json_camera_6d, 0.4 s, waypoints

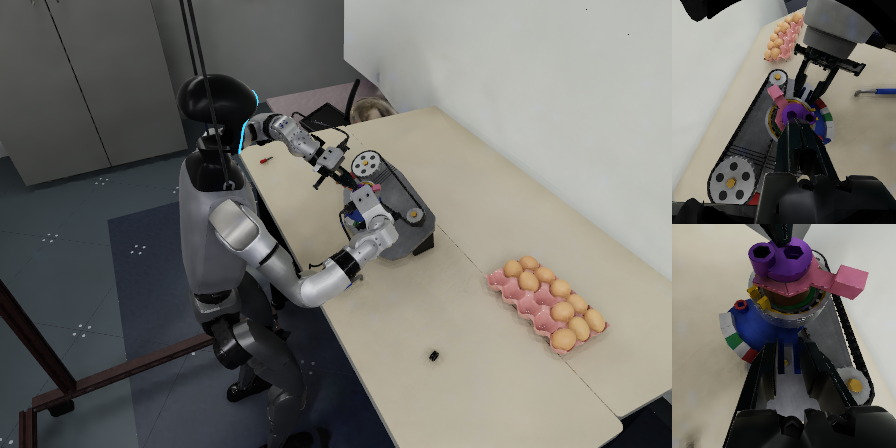R 96 -26 1133, -3 -28 96, 84 -53 -13, 20. L 43 -92 1121, 78 61 13, -59 79 -16, 0. Camera 863, 0 -74 -67
{"right": {"position": [0.096, -0.026, 1.133], "rotation": [-0.541, -0.803, -0.250, 0.841, -0.526, -0.128], "gripper": 0.020}, "left": {"position": [0.043, -0.092, 1.121], "rotation": [0.199, -0.051, -0.979, -0.590, 0.791, -0.161], "gripper": 0.000}}

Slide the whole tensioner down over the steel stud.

{"right": {"position": [0.100, -0.020, 1.142], "rotation": [-0.532, -0.815, -0.232, 0.847, -0.518, -0.123], "gripper": 0.000}, "left": {"position": [0.045, -0.088, 1.138], "rotation": [0.236, -0.031, -0.971, -0.587, 0.792, -0.167], "gripper": 0.000}}
